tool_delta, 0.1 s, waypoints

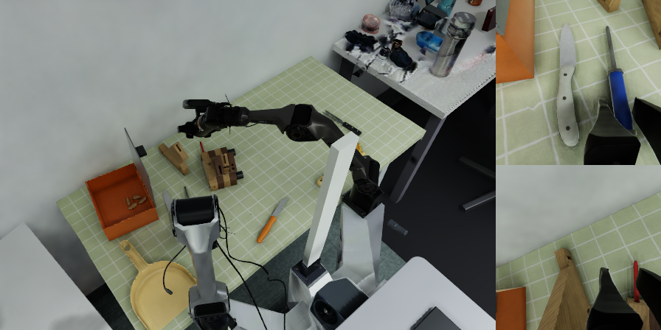R -187 1045 937, -42 81 41, 90 30 32, 33. L -170 1128 646, -24 69 69, 94 0 33, 32. Camera 1147, 0 79 61, 100 0 0

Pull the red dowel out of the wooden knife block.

R478528513490497499498 L501500500500499500499
